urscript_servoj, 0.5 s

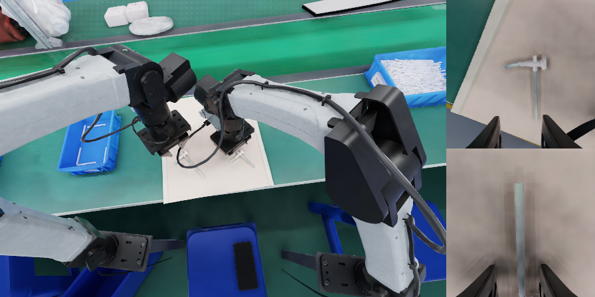R joints 48 132 105 -64 0 2, 296 14 17, -1 -1 -100, 72 -69 0, 33. L joints -30 97 74 -70 2 -75, 246 160 97, -6 0 -100, 70 -71 -5, 32. Camera 49 -4 556, 41 8 -91, 9 -100 -5
servoj([0.8340, 2.3006, 1.8289, -1.1107, 0.0004, 0.0263]) # right
rq_move(170) # right
servoj([-0.5253, 1.6942, 1.2876, -1.2203, 0.0316, -1.3016]) # left
rq_move(173) # left

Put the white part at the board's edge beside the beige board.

servoj([0.8335, 2.3037, 1.8064, -1.0936, 0.0015, 0.0285]) # right
rq_move(173) # right
servoj([-0.5653, 1.7156, 1.2724, -1.1407, 0.0053, -1.4124]) # left
rq_move(172) # left
